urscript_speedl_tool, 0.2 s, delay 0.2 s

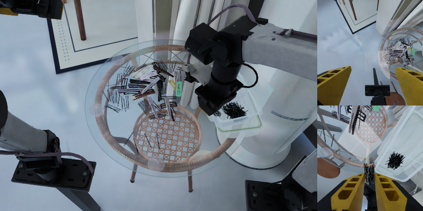R 144 574 371, -1 100 1, 77 0 64, 18. L -287 384 510, 8 89 46, 99 -1 -15, 94. Camera 695, 0 84 55, 100 0 0

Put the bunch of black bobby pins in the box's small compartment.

speedl(in_tool([-0.013, 0.079, 0.023, 0.00, -0.03, 0.05]), a=5) # right
rq_move(217) # right
speedl(in_tool([0.000, 0.000, 0.000, 0.00, 0.00, 0.00]), a=5) # left
rq_move(0) # left
